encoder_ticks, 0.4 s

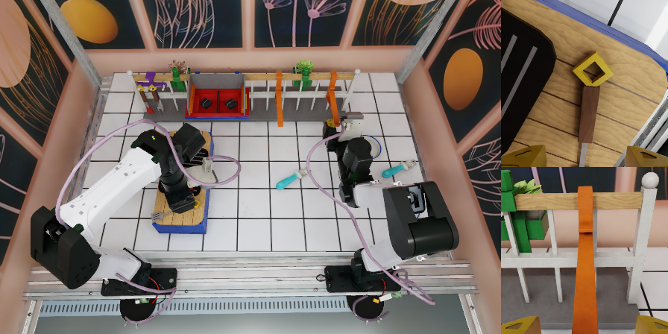R joints 9 86 25 56 10 1, 410 -268 165, 99 -1 -10, -1 -100 0, 48. L joints -35 79 70 -80 0 32, 186 177 151, 0 -1 -100, -92 -39 0, 36. Camera -164 1 945, 48 0 -88, -1 -100 0
2146,3029,2334,2683,2157,2061,48,1654,2951,2841,1143,2051,2417,36

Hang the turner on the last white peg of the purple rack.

2146,3029,2334,2683,2157,2061,48,1645,2950,2756,1265,2051,2457,37
